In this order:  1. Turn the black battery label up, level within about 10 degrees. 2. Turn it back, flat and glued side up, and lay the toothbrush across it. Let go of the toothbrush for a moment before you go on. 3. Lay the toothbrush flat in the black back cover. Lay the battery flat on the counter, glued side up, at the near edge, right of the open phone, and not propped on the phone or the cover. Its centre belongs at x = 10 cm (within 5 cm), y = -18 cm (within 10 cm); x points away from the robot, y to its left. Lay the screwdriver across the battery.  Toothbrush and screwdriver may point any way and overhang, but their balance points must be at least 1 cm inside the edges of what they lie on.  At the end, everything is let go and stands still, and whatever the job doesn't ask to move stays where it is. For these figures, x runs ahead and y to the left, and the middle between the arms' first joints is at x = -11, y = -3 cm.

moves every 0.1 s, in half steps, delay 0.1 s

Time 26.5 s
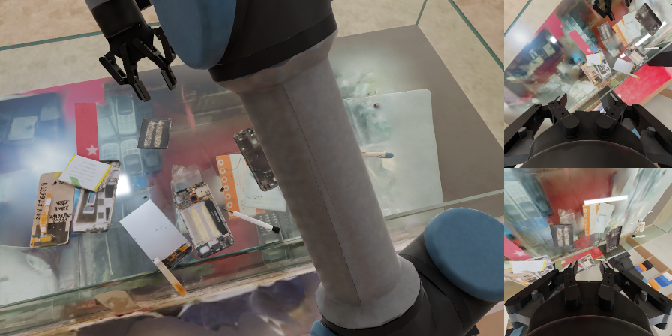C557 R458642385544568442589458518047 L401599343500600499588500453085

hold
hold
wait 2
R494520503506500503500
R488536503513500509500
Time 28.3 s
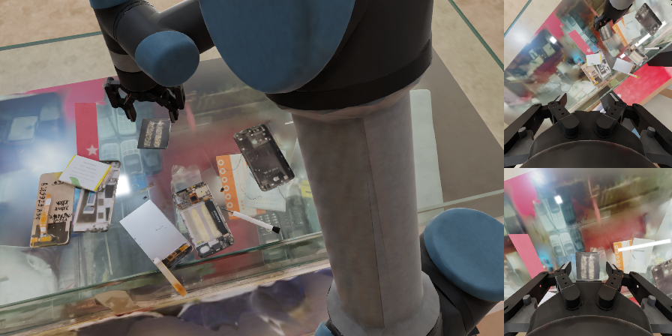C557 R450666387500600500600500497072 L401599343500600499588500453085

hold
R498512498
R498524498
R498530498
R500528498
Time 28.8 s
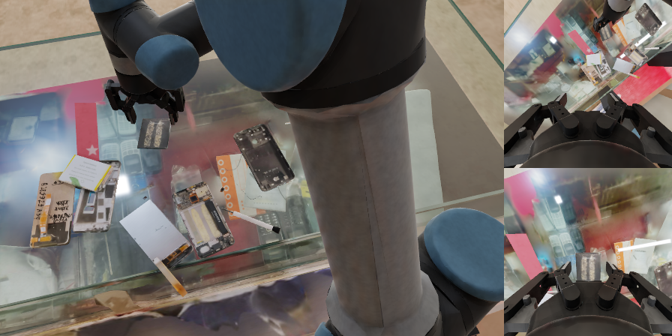C557 R450668387500600500600500497072 L401599343500600499588500453085

R500522498
R502518498
R502512498
R502510498
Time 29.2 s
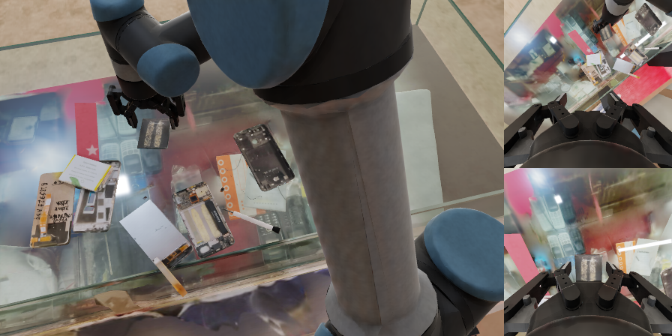C557 R450672387500600500600500497072 L401599343500600499588500453085

R502506498
R502504498
hold
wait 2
R500502500500500500477
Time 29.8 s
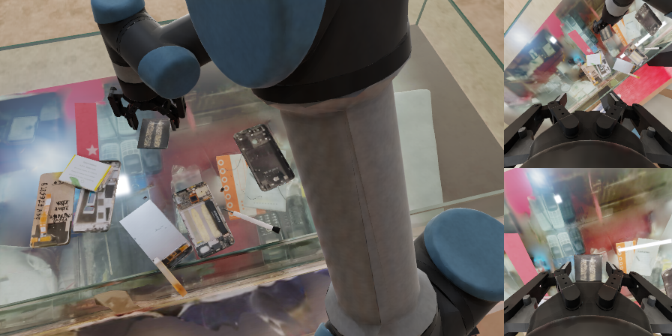C557 R450672387500600500600500497072 L401599343500600499588500453085

R500502500500500500477
R500502500500500500478
R500500500500500500492
R500498500500500500492
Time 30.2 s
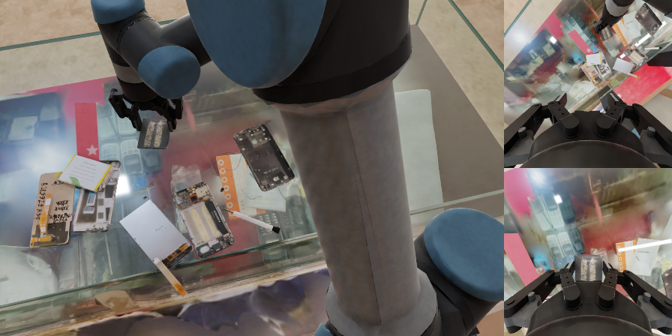C557 R450672387500600500600500497057 L401599343500600499588500453085

R500498500500500500492
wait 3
R502476498496500496490
R504454496491500493490
R507428493474500479490
R513418491460500468490
R521412492445498458490
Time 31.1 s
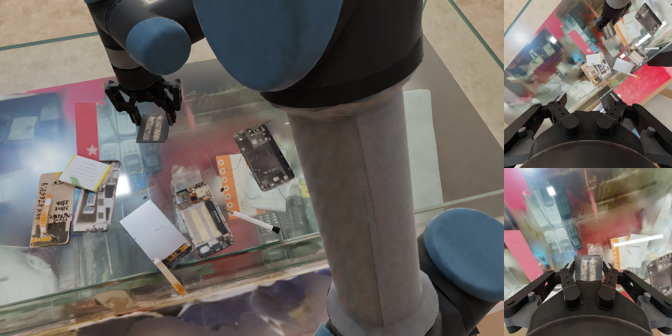C557 R452664386509599490600491498057 L401599343500600499588500453085

R527416493439498454490
R530418499435498453490
R532416501433498455490
R535414504431498459490
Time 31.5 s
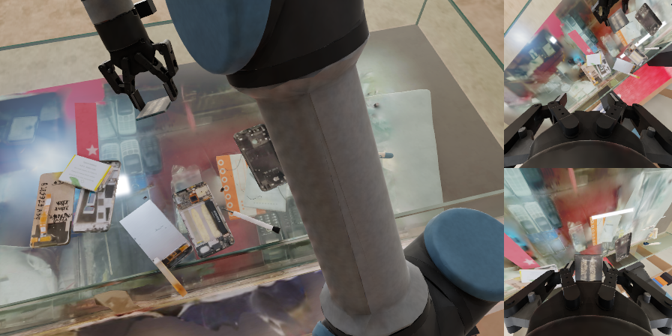C557 R457648384537581454593463509057 L401599343500600499588500453085

R537410506429498461490
R537406510428500464490
R539406510428500464490
R539404512426504466490
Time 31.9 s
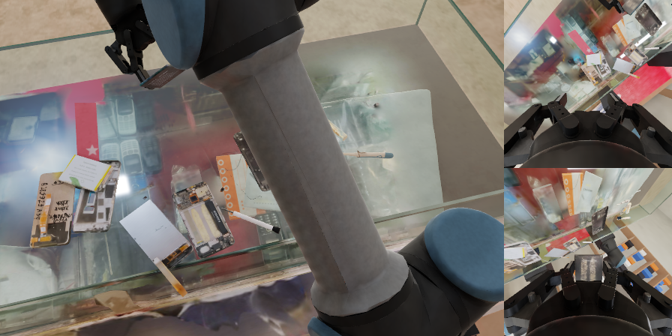C557 R463631385553541426581450530057 L401599343500600499588500453085

R539404510426506468490
R539402512425510472490
R539402512425510472490
R538402512425512472490
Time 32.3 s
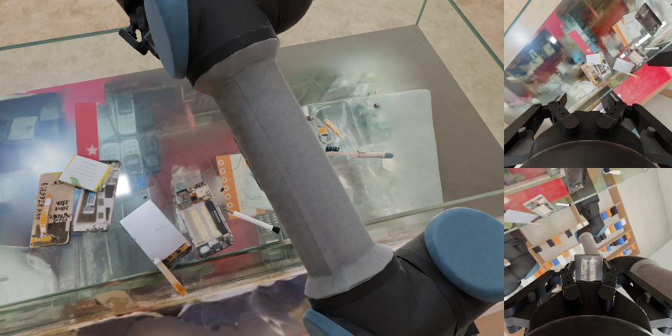C557 R472610386553485416572456553057 L401599343500600499588500453085

R535404510425514472490
R535408508425516472490
R533408509425516472490
R531410505427516472490
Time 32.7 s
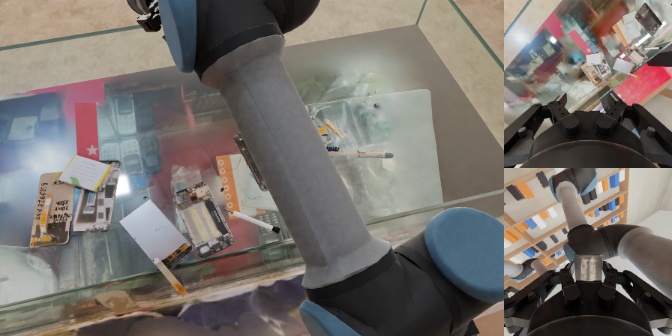C557 R477595388541444428570469564057 L401599343500600499588500453085

R529410505426516470490
R528416501428516468490
R524418499428514468490
R519430494434510469490
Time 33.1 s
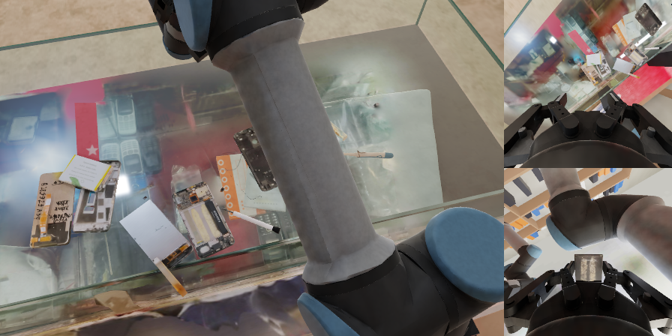C557 R482580388521410461572487568057 L401599343500600499588500453085

R515440492438508470490
R511458493453504477490
R508468495466502482490
R504484498483500492490
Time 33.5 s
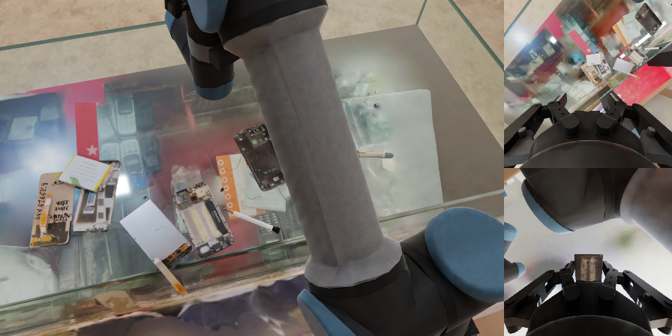C557 R485570387503400495574499567057 L401599343500600499588500453085

R502490500494500497490
hold
hold
hold
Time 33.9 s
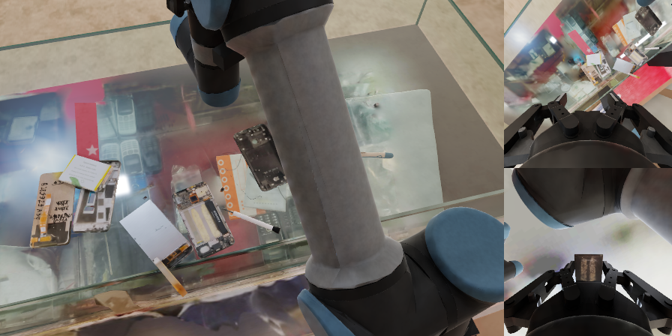C557 R485569387500400500574500568057 L401599343500600499588500453085

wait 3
R503506492511502505490
R508514485521502510490
R517530472540502520490
R522540465551504525490
R530556461562508532490
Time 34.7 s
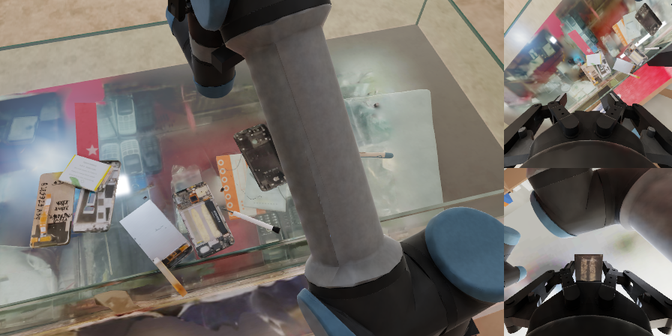C557 R487572383508402483575495566057 L401599343500600499588500453085

R534566460566510535490
R538576462569512539490
R540580463569514541490
R543584465567516541490
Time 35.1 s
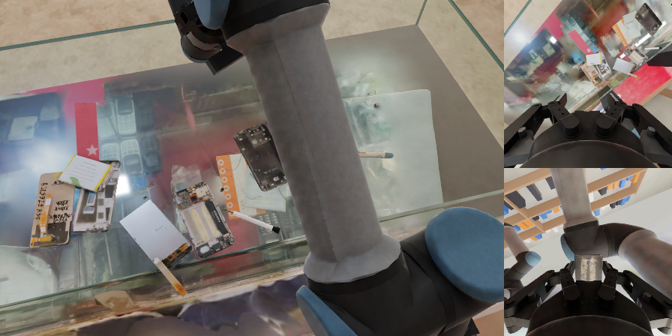C557 R494585375528426439582486555057 L401599343500600499588500453085

R543586467569516543490
R541588467567514543490
R541588469569514545490
R541590467567512543490
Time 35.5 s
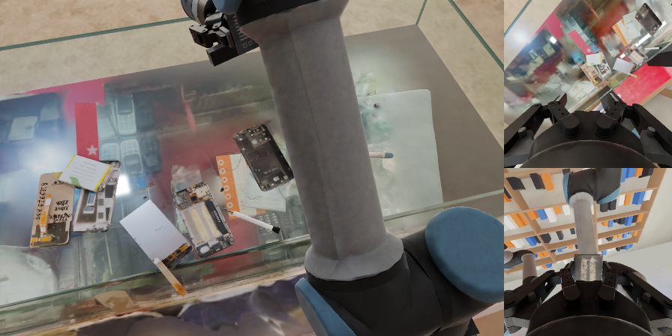C557 R501599369535462415590488543057 L401599343500600499588500453085

R541592469567512543490
R539592468567508543490
R537592468569506543490
R535590468571504541490
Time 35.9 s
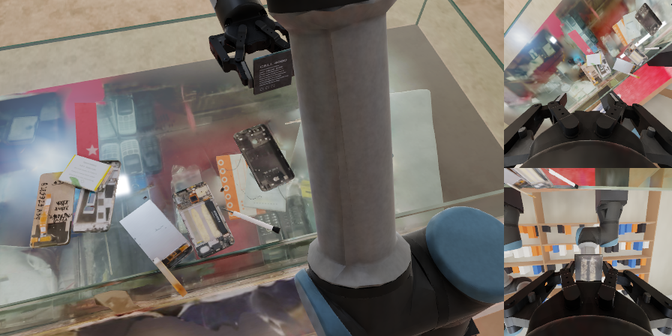C557 R508616364533512406594497533057 L401599343500600499588500453085

R535590468571502539490
R533588466572500536490
R530586465574498534490
R528582465576498532490
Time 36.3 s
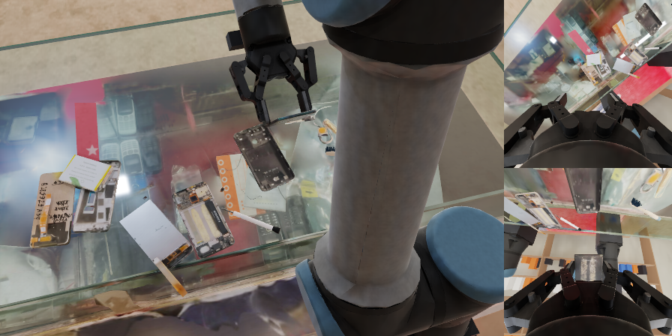C557 R514632358523559423594506533057 L401599343500600499588500453085

R526578465576496530490
R524576461575496526490
R520574460577496524490
R516576462573498520490
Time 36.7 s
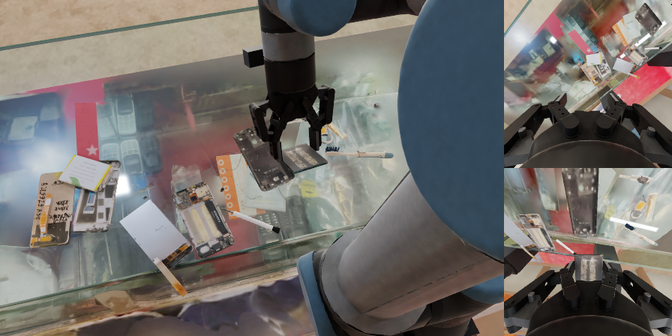C557 R519646351510591461592506538057 L401599343500600499588500453085

R514578464568498517490
R507572475545498511490
R504564485527498507490
R502538496508500503490
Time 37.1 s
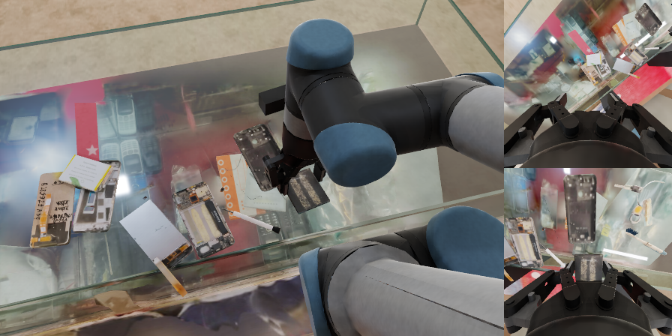C557 R521660345501600498591500540057 L401599343500600499588500453085

R502518496
hold
hold
hold
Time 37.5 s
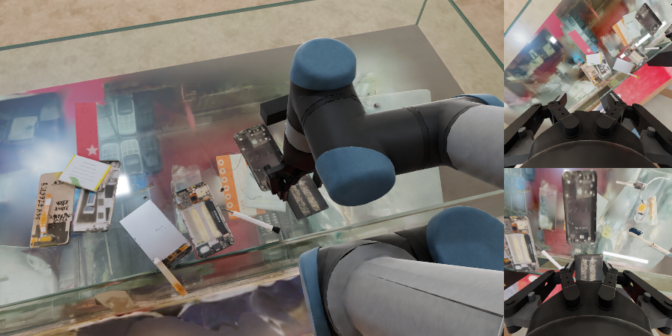C557 R521663345500600500592500540057 L401599343500600499588500453085

hold
R500524500
R500544500
R500548498
R500534498
R500520500
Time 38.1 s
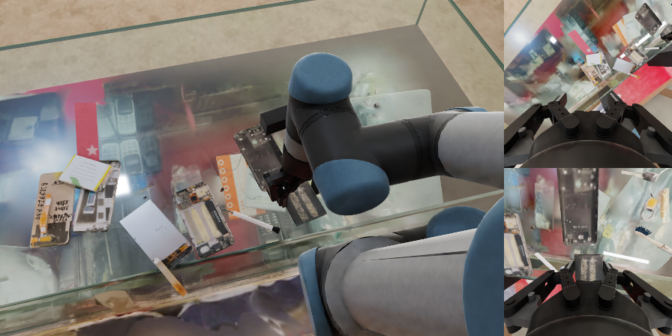C557 R521669345500600500592500540057 L401599343500600499588500453085

R500514500
R500508498
R500506498
R500504498
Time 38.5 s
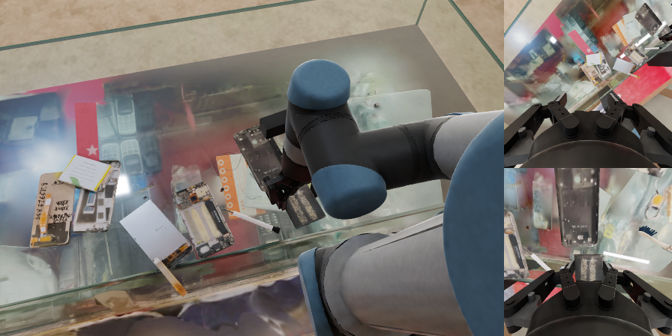C557 R521672345500600500592500540057 L401599343500600499588500453085

hold
hold
hold
R500500500500500500515
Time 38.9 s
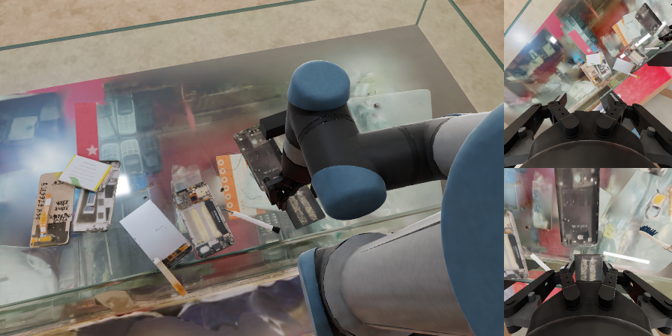C557 R521672345500600500592500540057 L401599343500600499588500453085

R500500500500500500515
R500500500500500500515
R500500500500500500507
R502480502
